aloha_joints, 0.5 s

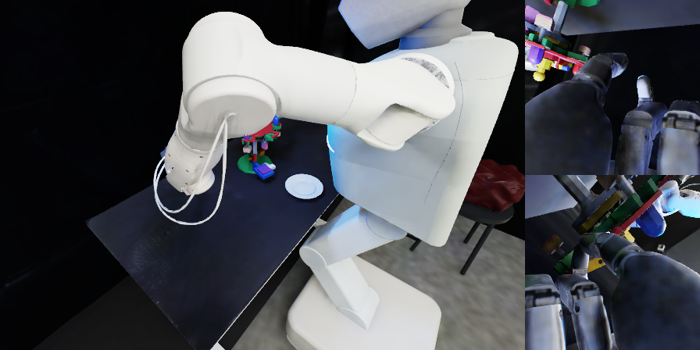R joints 64 -47 11 73 -68 2 24, 515 -96 170, -9 86 -51, -99 -11 -2, 0, tips -39 -91 193, -39 -95 193, -26 -75 100, -5 -78 93, 13 -85 83. L joints 129 -56 -80 94 -44 -40 21, 504 297 183, 34 -55 -77, 94 23 25, 21, tips -42 80 195, -41 109 195, -25 77 99, -4 79 94, 15 84 84. Camera -80 660 622, 51 -60 -62, -77 -64 0
[2.254, -0.969, -1.398, 1.634, -0.765, -0.693, 0.363, 0.22, -0.042, 0.080, 0.195, -0.041, 0.109, 0.195, -0.025, 0.077, 0.099, -0.004, 0.079, 0.094, 0.015, 0.084, 0.084, 1.124, -0.816, 0.185, 1.277, -1.192, 0.027, 0.419, 0.00, -0.039, -0.091, 0.193, -0.039, -0.095, 0.193, -0.026, -0.075, 0.100, -0.005, -0.078, 0.093, 0.013, -0.085, 0.083]

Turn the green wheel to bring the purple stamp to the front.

[2.254, -0.969, -1.398, 1.634, -0.765, -0.693, 0.363, 0.25, -0.042, 0.081, 0.194, -0.041, 0.109, 0.195, -0.025, 0.077, 0.099, -0.004, 0.079, 0.094, 0.015, 0.084, 0.084, 1.112, -0.773, 0.236, 1.209, -1.232, 0.083, 0.451, 0.00, -0.039, -0.091, 0.193, -0.039, -0.095, 0.193, -0.026, -0.076, 0.100, -0.005, -0.078, 0.093, 0.013, -0.085, 0.083]
